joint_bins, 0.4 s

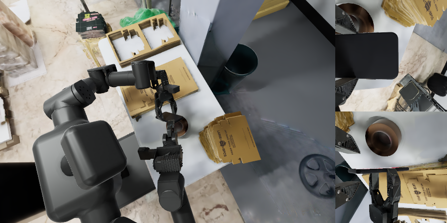R joints -41 -49 53 -147 42 8 74, 332 31 279, 38 55 -74, 14 76 63, 54. L joints -17 40 -17 -127 7 67 -83, 341 98 189, -12 -78 -62, -92 -15 37, 80. Camera 242 -102 1030, 12 27 -96, 91 -42 0

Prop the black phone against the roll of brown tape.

125 140 141 144 142 122 125 99 128 128 128 128 128 128 128 92
